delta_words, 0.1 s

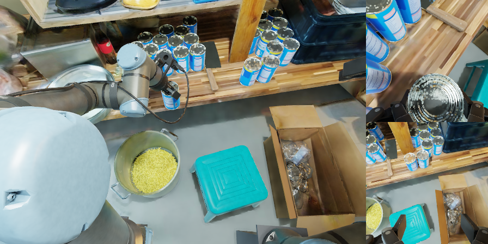R 371 348 275, 2 89 45, 100 2 -7, 87. L -78 672 486, 29 91 29, 72 -1 -69, 75. Camera 763, -4 89 45, 100 4 0

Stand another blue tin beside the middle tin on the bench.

L up 20 away 1 tipaway 0 close 22
